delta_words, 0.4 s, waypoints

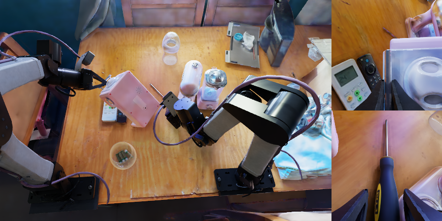R 51 686 378, -36 57 74, 71 -34 61, 39. L -210 583 414, 76 59 28, 65 -66 -38, 7. Camera 716, 3 89 46, 100 -4 0

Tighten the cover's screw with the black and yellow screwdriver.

R down 14 away 6 tipaway 0 open 1 L left 3 down 1 away 1 ccw 1 close 7
